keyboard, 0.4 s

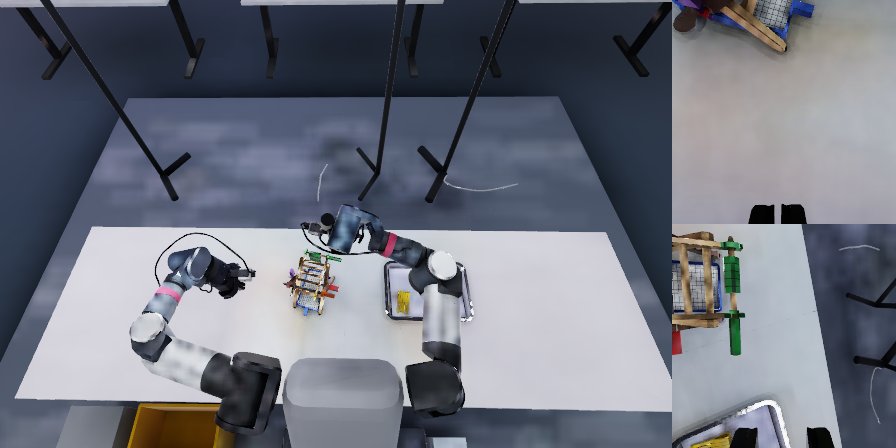R 1 1015 576, -6 91 41, 23 -38 89, 21. L -353 1183 468, 42 91 0, -1 0 -100, 0. Camera 1400, -1 85 53, 100 1 0

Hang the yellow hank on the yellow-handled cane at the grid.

R> a2 f13 s4 k1 j2 x1
